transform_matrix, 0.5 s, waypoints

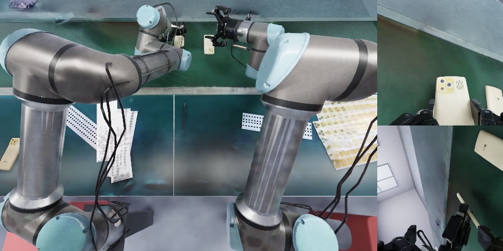R 805 -71 177, 58 75 -32, -50 2 -87, 88. L 861 60 64, 55 -31 -78, 10 -90 43, 54. Camera 76 0 769, 39 1 -92, 1 -100 -1
right matrix: 0.641 -0.501 0.582 0.805 -0.665 0.015 0.746 -0.071 -0.383 -0.865 -0.323 0.177; gripper: 0.088
left matrix: 0.829 0.103 0.550 0.861 0.316 -0.898 -0.307 0.060 0.462 0.428 -0.777 0.064; gripper: 0.054

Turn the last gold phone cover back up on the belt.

right matrix: 0.641 -0.501 0.582 0.805 -0.666 0.015 0.746 -0.071 -0.383 -0.865 -0.324 0.178
left matrix: 0.772 -0.034 0.635 0.861 -0.001 -0.999 -0.053 0.077 0.636 0.041 -0.771 0.033; gripper: 0.014
